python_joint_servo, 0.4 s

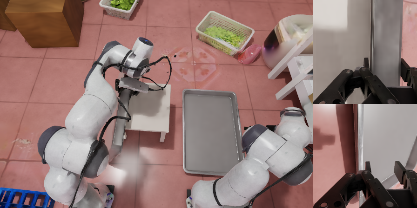R joints -21 21 -31 -123 53 111 -80, 417 -583 124, 32 57 -76, -1 80 60, 44. L joints -40 9 19 -98 9 83 -24, 481 166 348, -29 32 -90, 1 94 33, 51. Camera -11 -3 1259, 45 0 -89, 5 -100 3
right.servo_j([-0.367, 0.366, -0.535, -2.153, 0.917, 1.930, -1.397])
right.gripper.move(0.044)
left.servo_j([-0.696, 0.154, 0.335, -1.703, 0.163, 1.453, -0.421])
left.gripper.move(0.051)

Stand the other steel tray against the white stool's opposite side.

right.servo_j([-0.395, 0.452, -0.509, -2.120, 0.988, 1.967, -1.457])
left.servo_j([-0.699, 0.171, 0.334, -1.688, 0.174, 1.428, -0.423])
left.gripper.move(0.010)
